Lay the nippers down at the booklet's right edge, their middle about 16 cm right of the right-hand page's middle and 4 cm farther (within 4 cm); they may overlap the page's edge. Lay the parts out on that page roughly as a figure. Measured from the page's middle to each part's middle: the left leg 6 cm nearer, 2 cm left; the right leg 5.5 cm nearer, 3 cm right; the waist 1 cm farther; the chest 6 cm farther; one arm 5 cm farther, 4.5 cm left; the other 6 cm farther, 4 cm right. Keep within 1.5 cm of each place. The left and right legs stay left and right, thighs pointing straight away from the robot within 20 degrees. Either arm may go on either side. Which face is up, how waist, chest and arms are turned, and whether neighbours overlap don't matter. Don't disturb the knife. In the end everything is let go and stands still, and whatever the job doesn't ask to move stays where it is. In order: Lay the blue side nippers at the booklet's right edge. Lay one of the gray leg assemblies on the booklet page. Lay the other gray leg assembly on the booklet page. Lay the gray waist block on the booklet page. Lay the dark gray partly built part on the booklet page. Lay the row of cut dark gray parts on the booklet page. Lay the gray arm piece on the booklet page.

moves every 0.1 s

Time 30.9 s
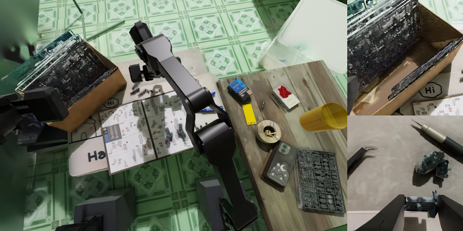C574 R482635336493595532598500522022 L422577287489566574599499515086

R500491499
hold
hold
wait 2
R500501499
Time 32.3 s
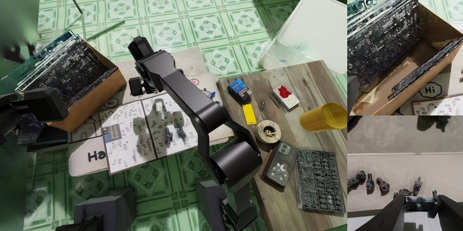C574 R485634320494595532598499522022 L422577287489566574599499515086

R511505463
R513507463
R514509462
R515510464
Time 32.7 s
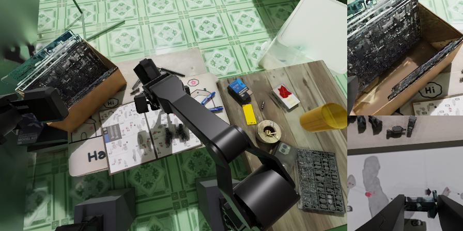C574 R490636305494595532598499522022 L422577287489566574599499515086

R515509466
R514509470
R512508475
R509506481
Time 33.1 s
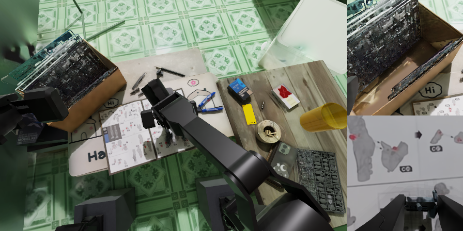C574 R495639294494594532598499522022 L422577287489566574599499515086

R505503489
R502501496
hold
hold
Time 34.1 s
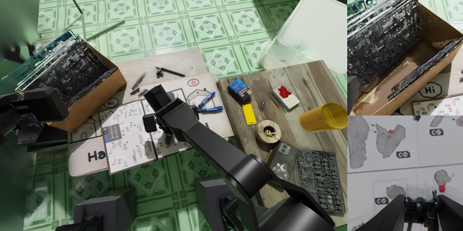C574 R496642293493594532598499522022 L422577287489566574599499515086

R500504500
R500503500501499500514
R501501500501500500509
hold
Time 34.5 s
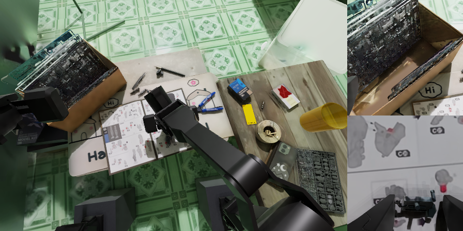C574 R496643293493594533598499522031 L422577287489566574599499515086

R500500500500500500495
hold
hold
hold
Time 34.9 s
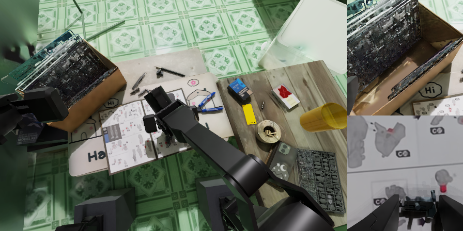C574 R496643293493594533598499522029 L422577287489566574599499515086

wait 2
R500490500
R501480500
R500473500500500500510
R500472499500500500510
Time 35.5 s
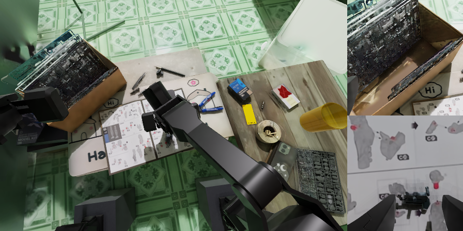C574 R496635292493594533598499522038 L422577287489566574599499515086

R500483500
R500495500
hold
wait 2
R499500502
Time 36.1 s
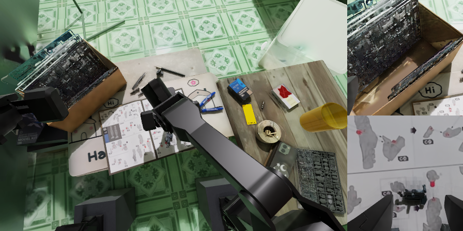C574 R496633292493594533598499522038 L422577287489566574599499515086

R495498509500497500500
R491496519500494501500
R487494529500491501500
R484495536500488501500
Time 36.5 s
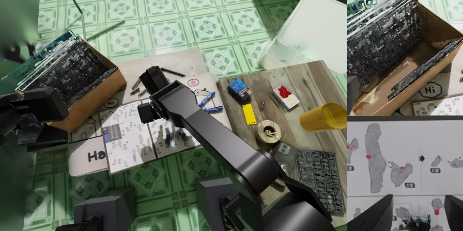C574 R492631301489594532595500530038 L422577287489566574599499515086

R483496541500486501500
R484497545501485501500
R485498548501484501500
R488501549502483501500
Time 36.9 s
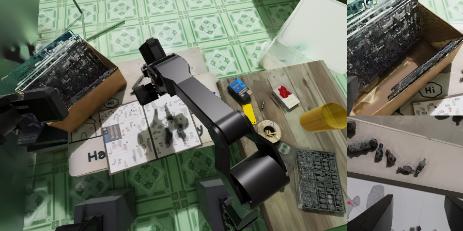C574 R486631319481594530587502550038 L422577287489566574599499515086

R492503548503483502500
R495505544504484502500
R498505540504485502500
R499505535504487501500
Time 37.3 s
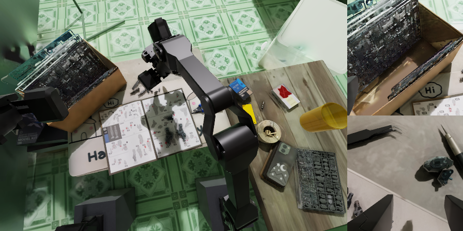C574 R485634336472592529574501567038 L422577287489566574599499515086

R500505528504489501500
R501505520503492501500
R501503512502495501500
R500501504
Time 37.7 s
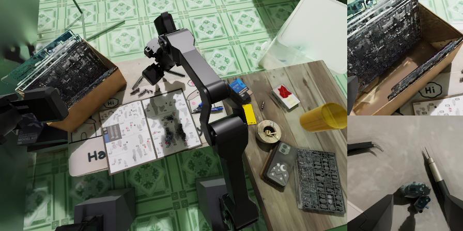C574 R485636343468590529567500574038 L422577287489566574599499515086

R500500501
hold
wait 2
R496502502500502500500
R492504504500504500500
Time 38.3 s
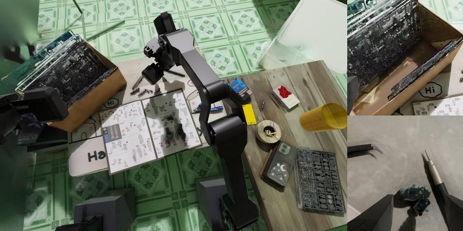C574 R484636344468590529567500574038 L422577287489566574599499515086

R493508504
R496511504
R499511503
R499508501
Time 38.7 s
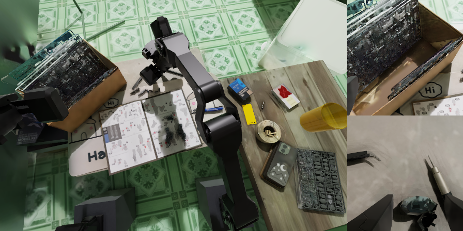C574 R482640345469590530569500572038 L422577287489566574599499515086

R500505500
R500504500
R500503501
R500501501500500500482
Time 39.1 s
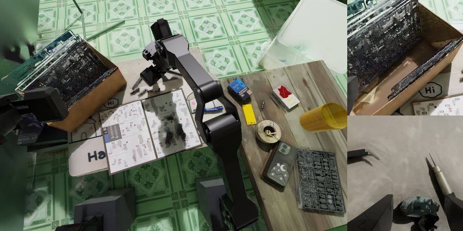C574 R482642345469590530569500572033 L422577287489566574599499515086

R500500500500500500482
R499499500500500500493
R500499500500500500495
R500500500500500500495
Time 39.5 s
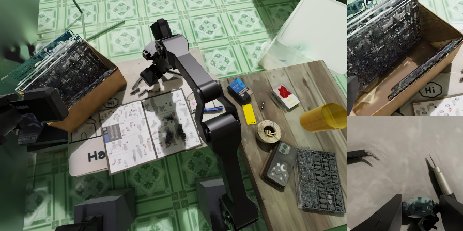C574 R482642345469590529569500572025 L422577287489566574599499515086

R500501500500500500495
R500494500500500500505
R500488500
R504476496
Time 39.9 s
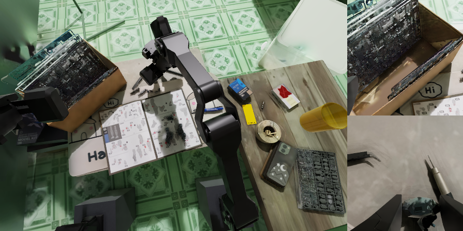C574 R483639345469591529569500572025 L422577287489566574599499515086

R507468493
R506478495
R502491498
hold
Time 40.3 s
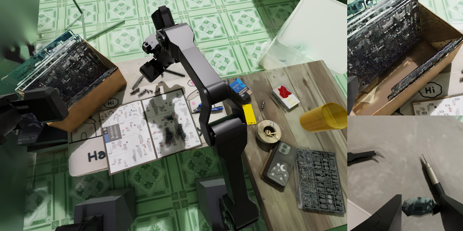C574 R484632344469590530569500572025 L422577287489566574599499515086

hold
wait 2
R501501499
R500500496
R501499491
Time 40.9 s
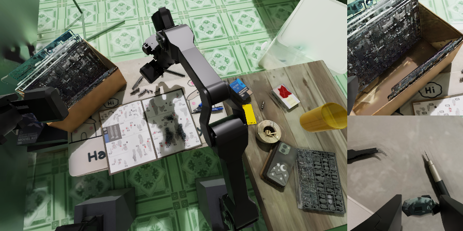C574 R484632342469591529569500572025 L422577287489566574599499515086

R500500485
R501501479
R502502474
R504504470
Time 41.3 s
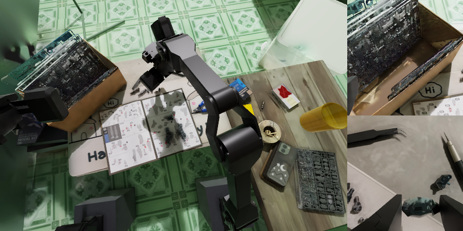C574 R485632334469590529569500572025 L422577287489566574599499515086

R506505466
R508507464
R509508462
R511509462
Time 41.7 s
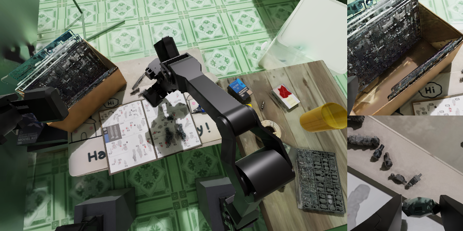C574 R488634319469590530569500572025 L422577287489566574599499515086

R511510463
R511509467
R510509472
R508507479
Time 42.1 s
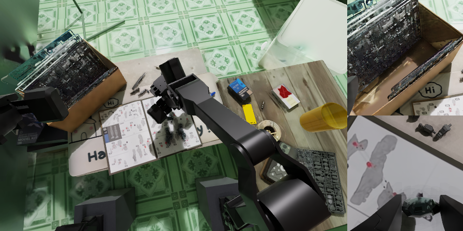C574 R492637308469590530569500572025 L422577287489566574599499515086

R504504487
R502502494
hold
hold
